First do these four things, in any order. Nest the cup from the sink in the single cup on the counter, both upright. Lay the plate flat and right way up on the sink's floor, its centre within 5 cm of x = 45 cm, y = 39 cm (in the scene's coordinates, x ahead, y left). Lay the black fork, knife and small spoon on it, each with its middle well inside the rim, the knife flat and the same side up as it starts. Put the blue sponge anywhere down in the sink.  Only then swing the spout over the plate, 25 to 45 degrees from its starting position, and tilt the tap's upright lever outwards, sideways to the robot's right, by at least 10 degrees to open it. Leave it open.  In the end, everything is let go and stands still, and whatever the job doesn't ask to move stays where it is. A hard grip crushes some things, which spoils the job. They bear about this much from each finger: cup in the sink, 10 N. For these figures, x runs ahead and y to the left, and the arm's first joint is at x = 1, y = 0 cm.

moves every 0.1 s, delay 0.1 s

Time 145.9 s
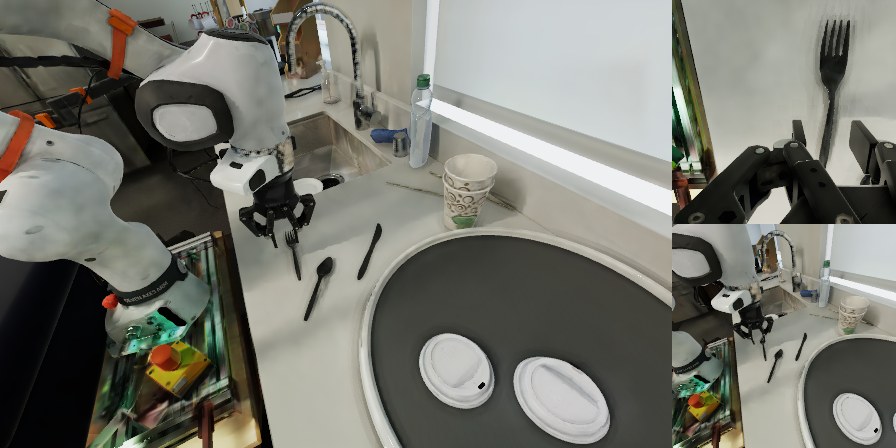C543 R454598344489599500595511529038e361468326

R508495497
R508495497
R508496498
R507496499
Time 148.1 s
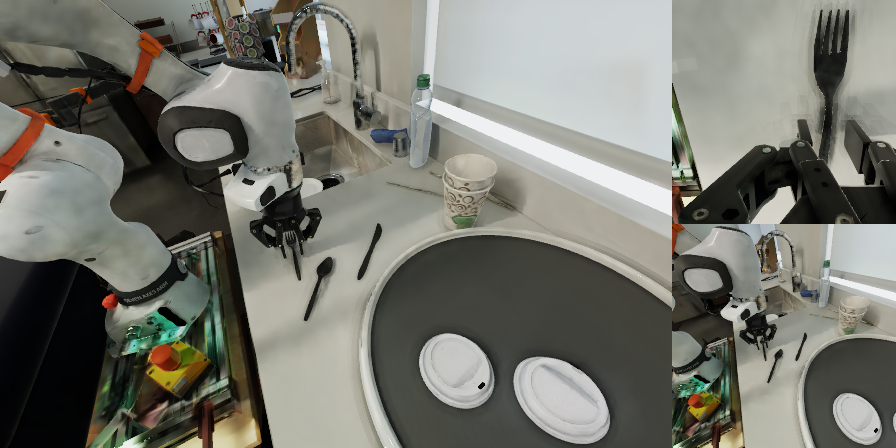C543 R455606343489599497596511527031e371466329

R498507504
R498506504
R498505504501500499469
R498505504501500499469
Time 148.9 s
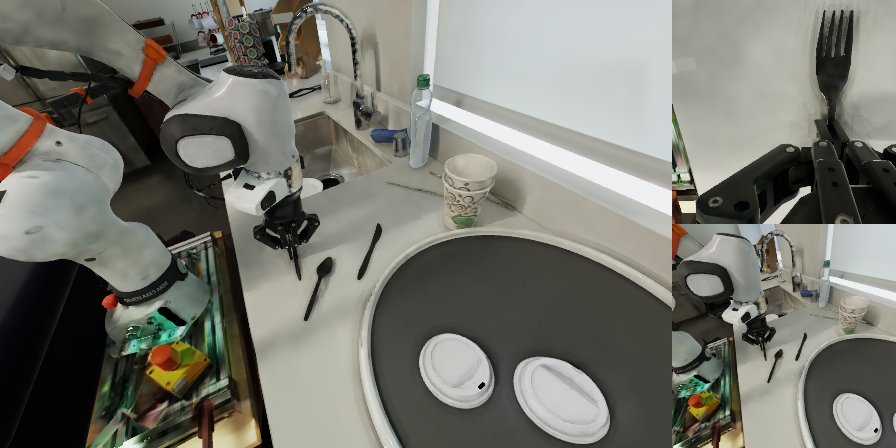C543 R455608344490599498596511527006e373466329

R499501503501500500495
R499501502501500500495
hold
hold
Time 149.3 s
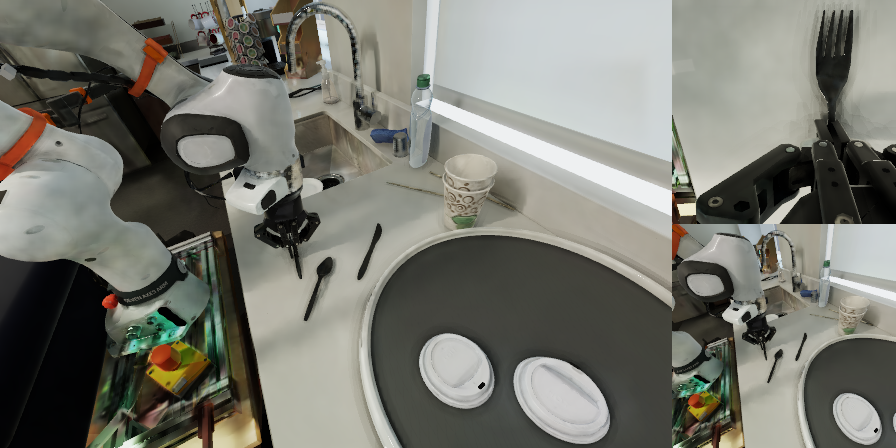C543 R455608345490599498596510527006e373466329

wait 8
R499493499
R499485499
R499468501
R499452502
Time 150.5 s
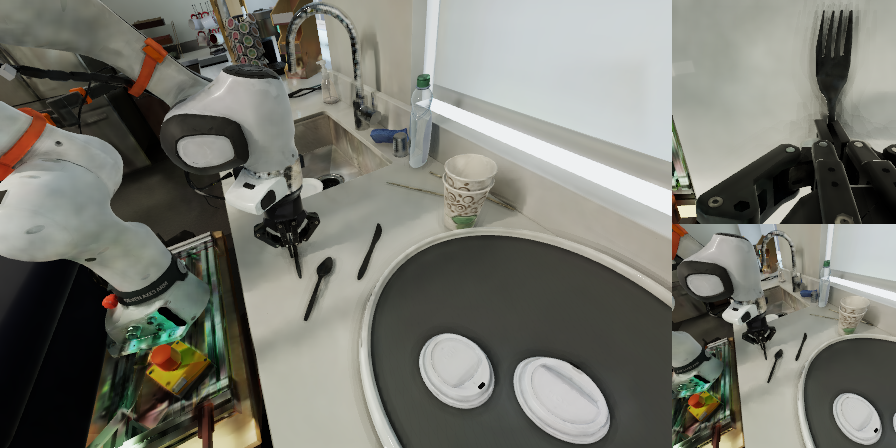C543 R455608345490599499596510526006e372466329

R499444523500493499495
R499441544501486498495
R495455567501479497495
R492470581500475497495
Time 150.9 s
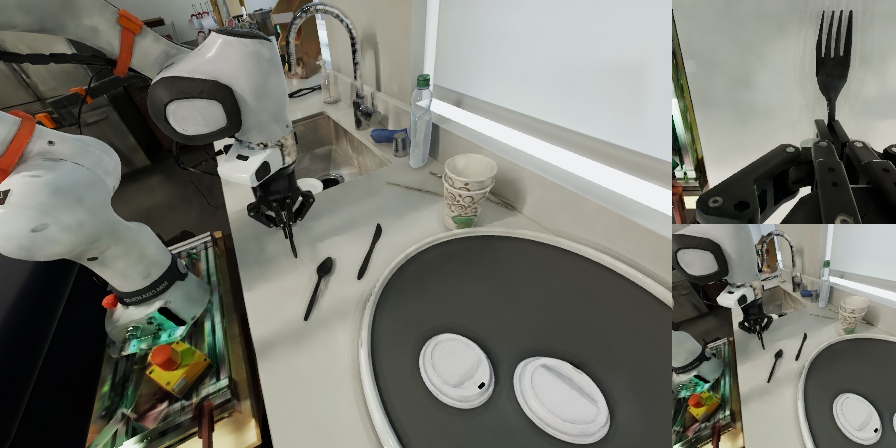C543 R454599350489599499595511531006e364467326

R491482587500473498495
R492488589499472499495
R496491591500472499495
R500494593500472499495
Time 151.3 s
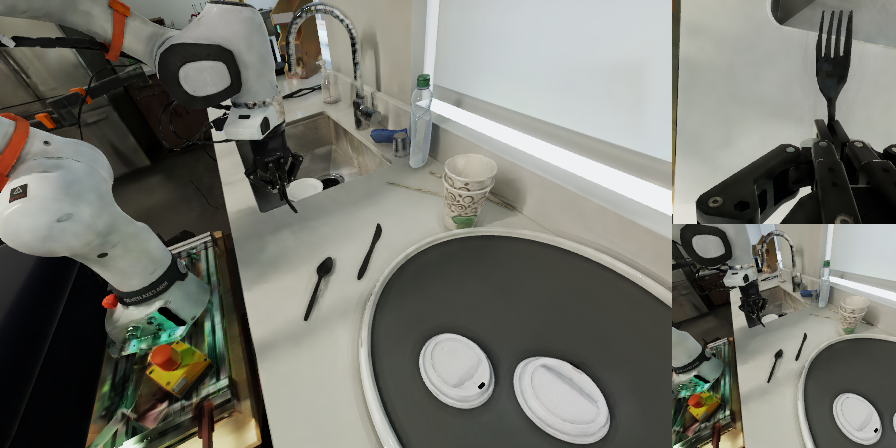C543 R448592379493600499581506558006e364468325

R501496595500472499495
R502497597500472499495
R502497599500472500495
R501497601501472500495
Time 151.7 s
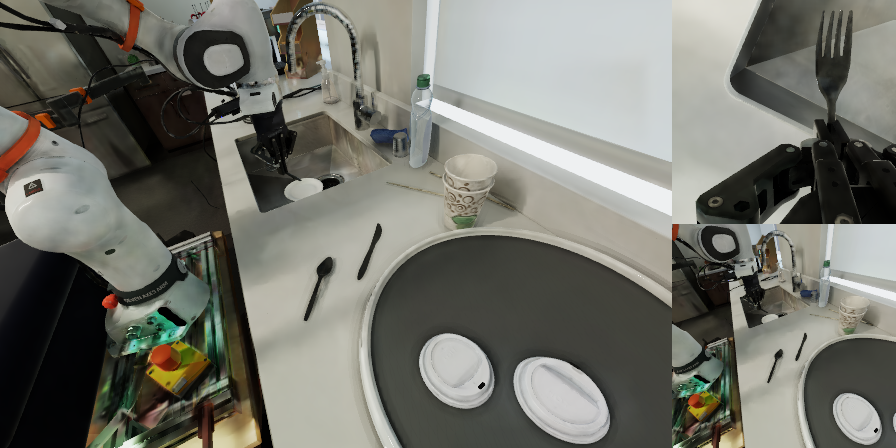C543 R445592405496600498562504578006e375466333

R502498602501471500495
R502498603501471499495
R503498602500471498495
R504498602500471497495
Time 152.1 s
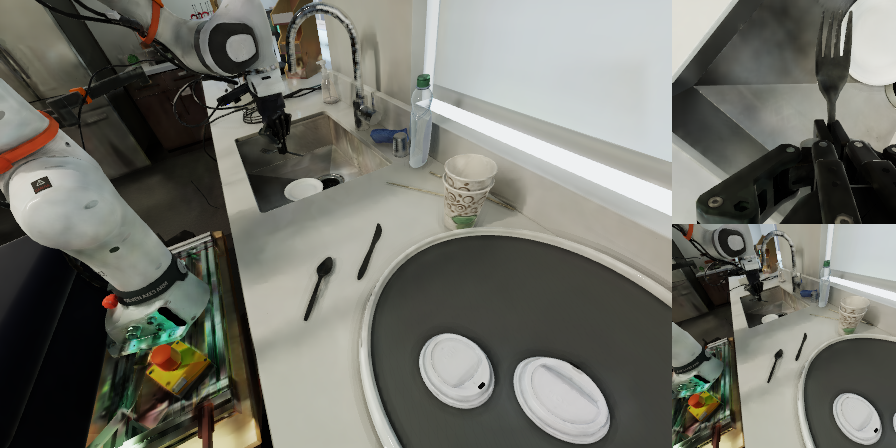C543 R441592433496600500537502593006e387466347

R505506601500471497495
R505514598500471498495
R508539577499475499495
R510562557498480499495
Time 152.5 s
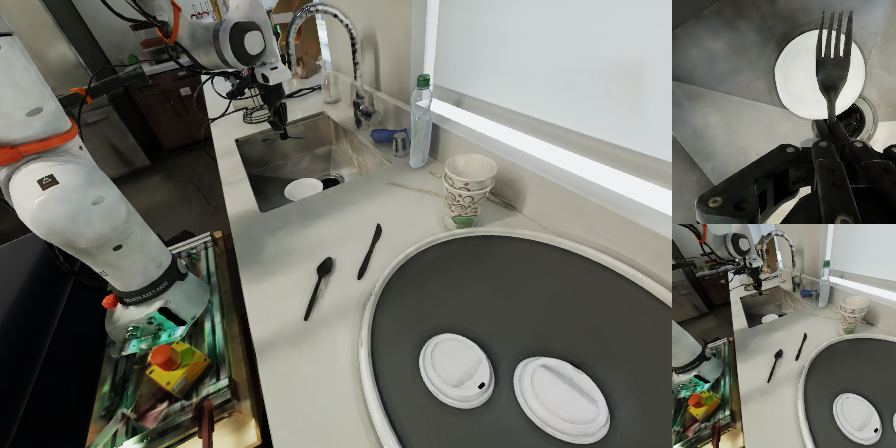C543 R438595460498600501509499600006e399472362

R513580535499485499495
R515588522499488499495
R515583514500491498495
R516574512500492498495
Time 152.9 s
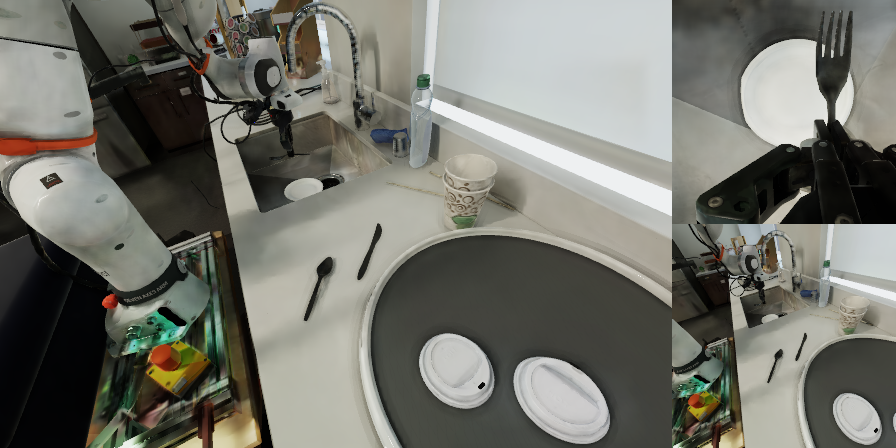C543 R437619469496600499494500600006e410483377

R515557512500493497495
R515544513500494497495
R515530513501495497495
R515521513501496496495
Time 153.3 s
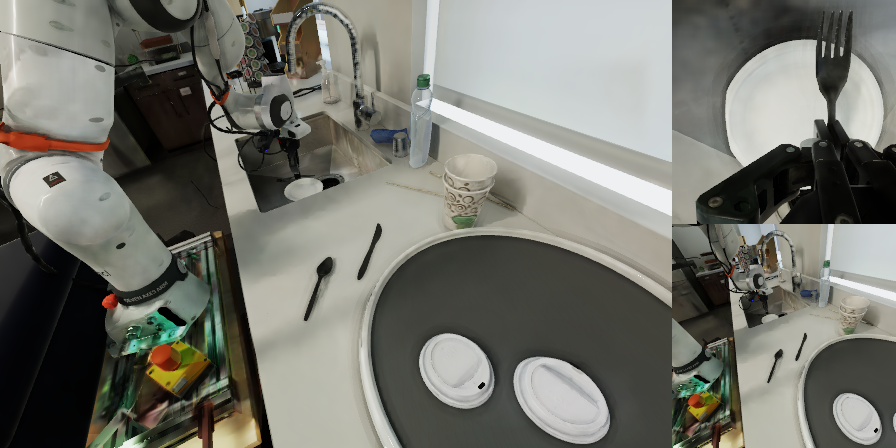C543 R437639469495600499489501599006e416494386

R515514512501496496495
R515510511501497496495
R514506511501497497495
R514503510500497497495
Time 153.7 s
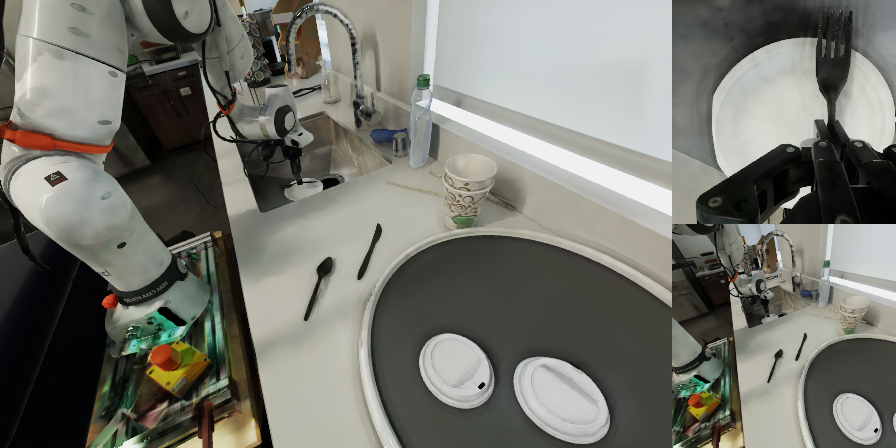C543 R437646469495600499487500599006e418499390

R514501509500497496495
R514499509500498496495
R514497509501498496514
R514495509501498496511
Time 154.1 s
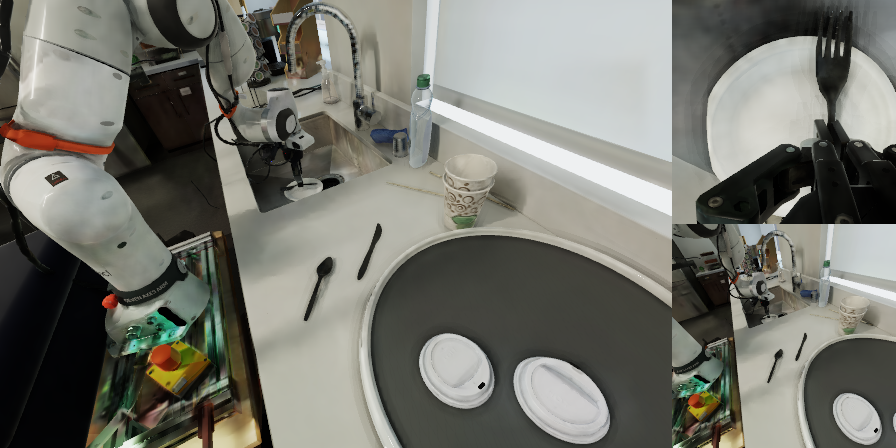C543 R437649470495600499486501599006e418500391

R514495509501498497511
R513495508500498497500
R513494508500499497500
R512495507
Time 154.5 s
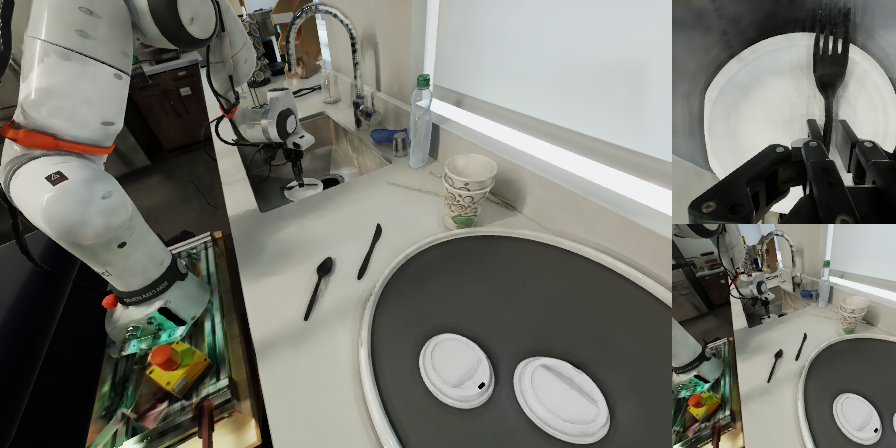C543 R438648471496600499486500599017e418501391

R508497504
R503499500
R500500499
R499500498
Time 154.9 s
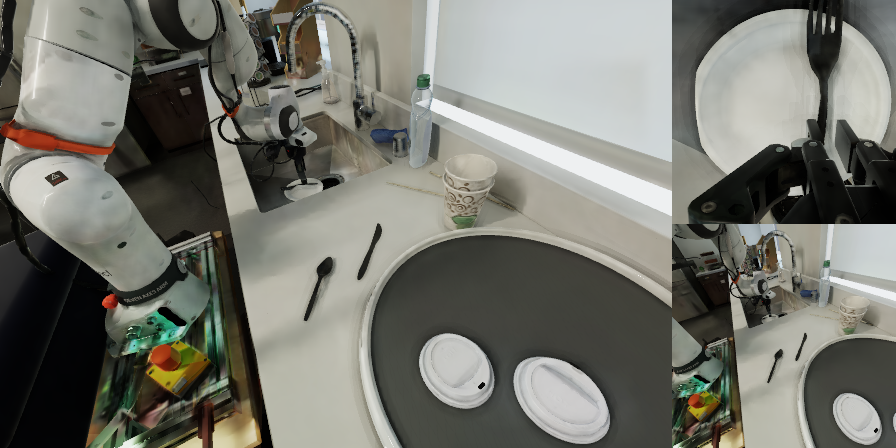C543 R441647472498600500484500599017e419501391

R498500499
R498499499
hold
hold
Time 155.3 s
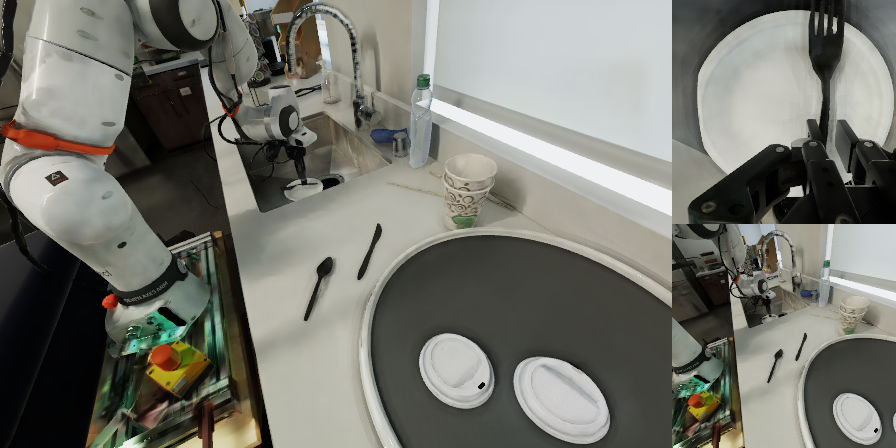C543 R441648472498600499485501599017e419501391

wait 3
R500491499
R500484499
R503469491500501499500
R506456483500503498500
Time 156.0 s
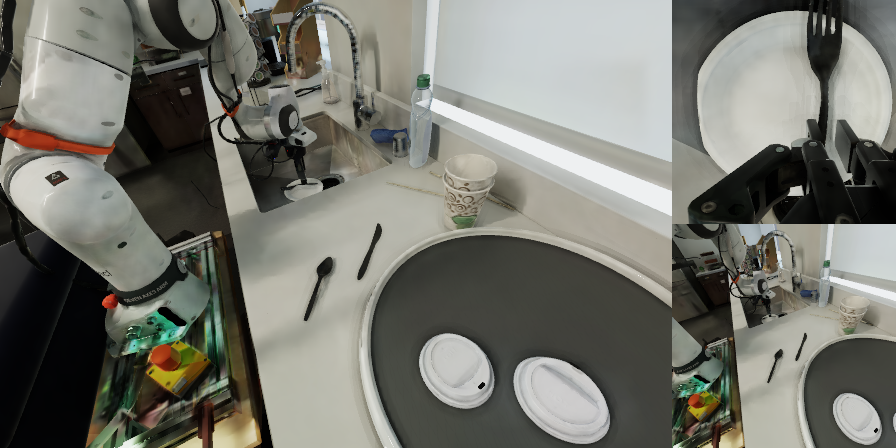C543 R441647472499600499485501599017e418500391

R511441467499506497500
R515431451498508496500
R518423437497510496500
R518419430497512495500
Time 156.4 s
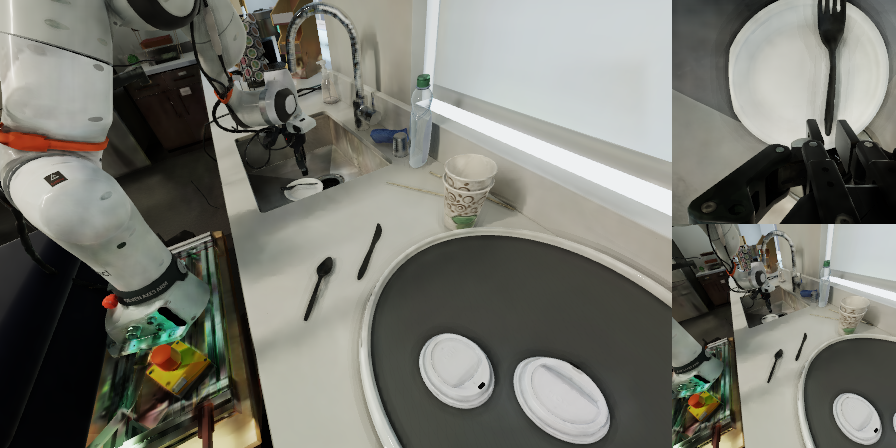C543 R445635469502600498489502599017e416493386

R517419425498514496500
R516421422498516496500
R515430417500521497500
R516439413501525497500
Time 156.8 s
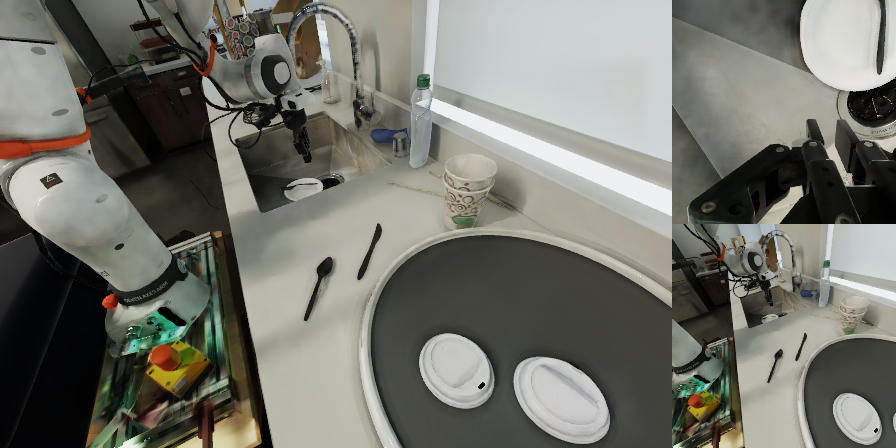C543 R454613452508599493502507600017e407478370

R516453407503532499500
R515463403504537500500
R515476401505542502500
R514484401507546502500
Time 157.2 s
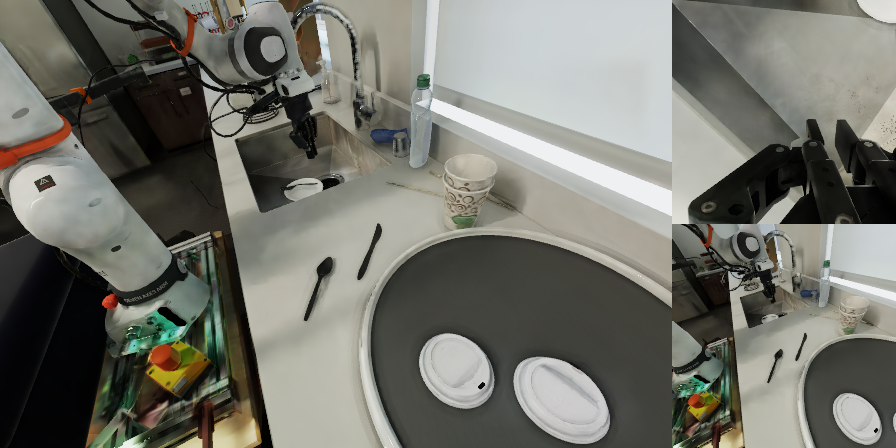C543 R464596424508599490536506593017e396468351

R514490403508548502500
R514493404508549502500
R517496407508550502500
R519498410508551501500
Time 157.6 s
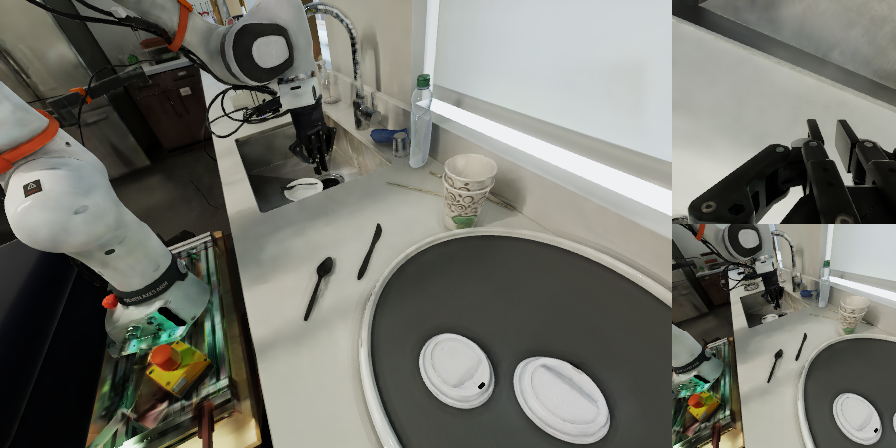C543 R472593395503600492575503566017e388465339

R524502413508552500524
R528506417507553500524
R532510424506551499522
R536514430505550499513
